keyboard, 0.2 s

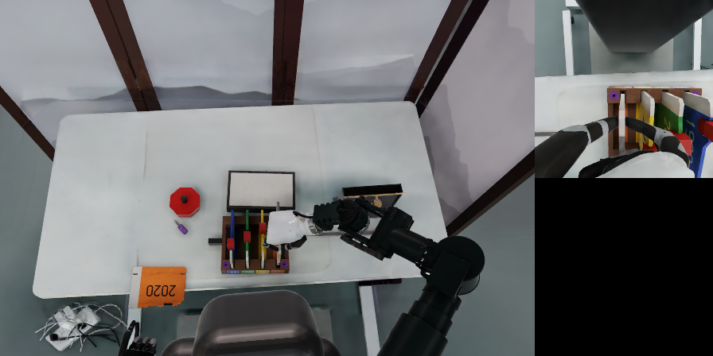R 48 1105 328, 0 97 -24, -100 0 -2, 5, tips -28 137 180, -33 160 188, -34 130 137, -57 132 135, -75 133 133. L -328 1241 163, -17 0 98, 0 100 0, 30, tips 48 127 182, 54 172 190, 48 129 136, 70 131 131, 89 132 128. Camera 1275, 2 90 43, 100 -2 0

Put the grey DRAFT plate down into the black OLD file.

R> d1 r4 w10 e3 x5 L> z4
